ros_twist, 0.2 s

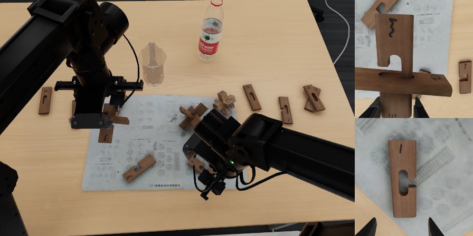R 186 -122 52, 8 9 -99, 75 -66 0, 45. L 308 123 176, -7 -7 -100, 9 99 -7, 28. Camera -1 4 704, 46 -5 -88, -5 -100 3

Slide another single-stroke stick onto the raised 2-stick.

right_twist: {linear: {x: -0.005, y: -0.003, z: -0.032}, angular: {x: 0.01, y: -0.01, z: 0.01}}
right_gripper: {position: 0.046}
left_twist: {linear: {x: 0.000, y: 0.000, z: 0.000}, angular: {x: 0.00, y: 0.00, z: 0.00}}
left_gripper: {position: 0.000}
